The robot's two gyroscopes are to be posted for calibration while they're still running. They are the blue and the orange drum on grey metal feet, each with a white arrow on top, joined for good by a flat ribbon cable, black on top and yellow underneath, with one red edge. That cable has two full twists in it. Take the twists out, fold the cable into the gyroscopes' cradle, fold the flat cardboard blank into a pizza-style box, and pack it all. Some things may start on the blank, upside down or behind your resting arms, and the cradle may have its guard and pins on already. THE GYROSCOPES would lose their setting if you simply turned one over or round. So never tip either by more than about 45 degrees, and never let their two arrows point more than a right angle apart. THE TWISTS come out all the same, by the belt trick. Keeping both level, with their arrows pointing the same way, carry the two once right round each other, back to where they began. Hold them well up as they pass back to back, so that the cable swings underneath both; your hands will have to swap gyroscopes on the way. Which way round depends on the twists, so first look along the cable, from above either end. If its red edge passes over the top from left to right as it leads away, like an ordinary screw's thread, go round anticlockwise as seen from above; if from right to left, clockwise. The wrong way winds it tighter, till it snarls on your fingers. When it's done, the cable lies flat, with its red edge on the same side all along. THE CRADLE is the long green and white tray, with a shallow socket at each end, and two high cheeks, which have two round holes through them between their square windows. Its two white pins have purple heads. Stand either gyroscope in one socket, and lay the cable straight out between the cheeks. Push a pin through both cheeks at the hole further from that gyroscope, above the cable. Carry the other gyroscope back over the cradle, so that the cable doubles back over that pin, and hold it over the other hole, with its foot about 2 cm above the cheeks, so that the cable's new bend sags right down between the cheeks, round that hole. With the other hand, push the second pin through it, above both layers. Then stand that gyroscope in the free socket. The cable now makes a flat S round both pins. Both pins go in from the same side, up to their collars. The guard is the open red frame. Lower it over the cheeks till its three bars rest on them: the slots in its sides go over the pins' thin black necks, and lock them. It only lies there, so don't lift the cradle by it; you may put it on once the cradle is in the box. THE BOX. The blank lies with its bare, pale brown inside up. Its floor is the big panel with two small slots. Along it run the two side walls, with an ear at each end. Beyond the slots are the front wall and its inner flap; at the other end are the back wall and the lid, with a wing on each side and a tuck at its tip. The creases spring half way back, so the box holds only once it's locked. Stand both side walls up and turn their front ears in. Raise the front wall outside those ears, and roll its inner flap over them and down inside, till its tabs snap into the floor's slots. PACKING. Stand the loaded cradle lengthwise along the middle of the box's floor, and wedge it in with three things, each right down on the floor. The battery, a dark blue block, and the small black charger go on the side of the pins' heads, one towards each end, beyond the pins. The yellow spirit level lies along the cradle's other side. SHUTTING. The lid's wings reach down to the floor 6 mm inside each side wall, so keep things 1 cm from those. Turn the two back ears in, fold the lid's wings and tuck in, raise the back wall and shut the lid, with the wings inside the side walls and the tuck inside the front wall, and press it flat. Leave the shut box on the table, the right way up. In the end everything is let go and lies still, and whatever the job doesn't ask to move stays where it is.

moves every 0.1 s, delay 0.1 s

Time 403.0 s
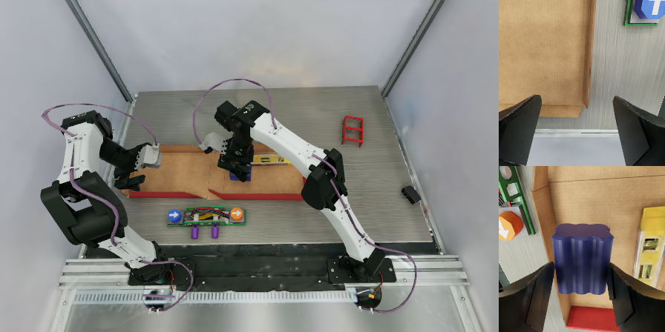C560 R493685352470595489508514599055 L415680343542591500502499400080

R486486488498496504490
R488486489498497504490
R491486489498497504490
R494485489498498503490
